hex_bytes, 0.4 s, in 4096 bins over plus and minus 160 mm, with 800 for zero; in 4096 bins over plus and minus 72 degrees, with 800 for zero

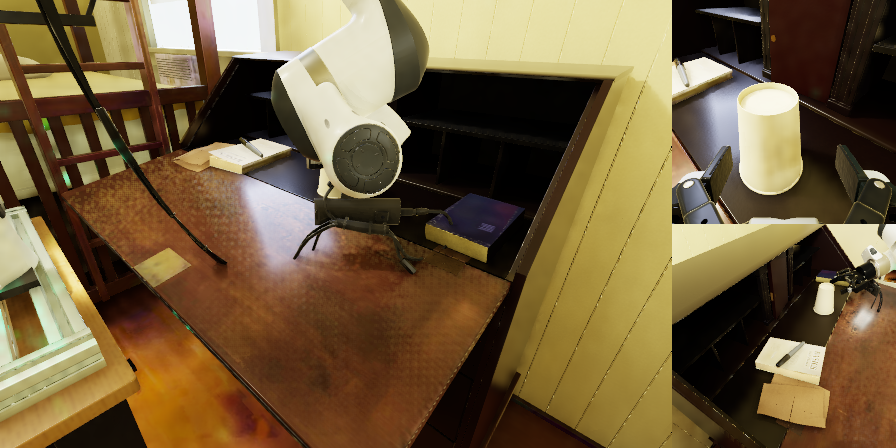R 24 205 657, -3 31 95, 100 -2 3, 89. Camera 292, 1 47 88, 100 -1 0

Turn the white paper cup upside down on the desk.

82A8037B28097FB800000
